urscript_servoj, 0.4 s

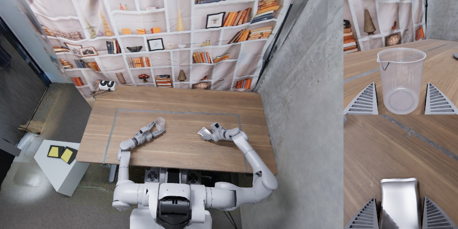R joints -68 -68 -24 -111 43 -53 31, 537 -245 21, 40 41 -82, 72 -70 0, 88. L joints 90 12 -9 -90 -1 5 -54, 583 126 27, 68 -68 -25, -71 -71 0, 94. Camera -135 21 1404, 52 1 -86, 5 -100 2
servoj([-1.1916, -1.1838, -0.4169, -1.9315, 0.7548, -0.9220, 0.5326]) # right
rq_move(68) # right
servoj([1.5794, 0.2060, -0.1566, -1.5728, -0.0156, 0.0787, -0.9386]) # left
rq_move(55) # left

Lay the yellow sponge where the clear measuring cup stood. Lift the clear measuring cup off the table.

servoj([-1.1953, -1.1828, -0.4137, -1.9321, 0.7571, -0.9173, 0.5282]) # right
rq_move(95) # right
servoj([1.5772, 0.2051, -0.1562, -1.5774, -0.0115, 0.0864, -0.9366]) # left
rq_move(86) # left
